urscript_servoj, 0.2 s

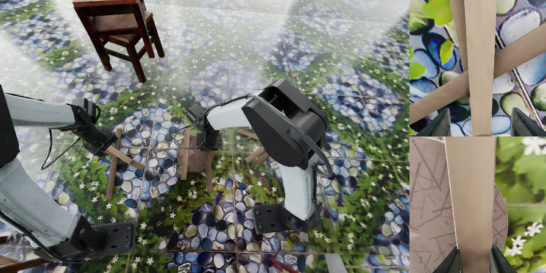R joints 36 129 71 -34 -1 41, 287 -76 68, -3 -1 -100, -8 -100 1, 24. L joints 8 122 60 -29 0 -44, 321 337 74, -2 0 -100, 79 -61 -2, 49. Camera 55 0 724, 40 -9 -91, -11 -99 5
servoj([0.6344, 2.2489, 1.2320, -0.5865, -0.0130, 0.7137]) # right
rq_move(192) # right
servoj([0.1434, 2.1307, 1.0514, -0.5087, -0.0038, -0.7741]) # left
rq_move(128) # left

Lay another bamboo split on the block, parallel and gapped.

servoj([0.6357, 2.2491, 1.2487, -0.5841, -0.0090, 0.7749]) # right
rq_move(255) # right
servoj([0.1557, 2.1299, 1.0558, -0.5034, 0.0069, -0.7812]) # left
rq_move(126) # left
